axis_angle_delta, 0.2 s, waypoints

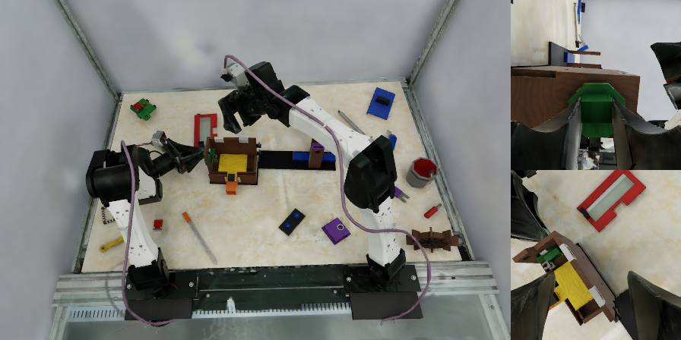R 422 85 221, 46 67 -58, 75 -64 -15, 75. L 387 202 105, 60 -80 -4, 6 0 100, 27. Camera -194 7 963, 51 2 -86, -2 -100 -4

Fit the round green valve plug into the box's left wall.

right position: 0.0 0.0 0.0; rotation: 0.61 -0.79 0.04 0.1; gripper: 7.5
left position: 0.1 -0.3 -0.1; rotation: 0.03 0.98 -0.21 4.9; gripper: 0.0
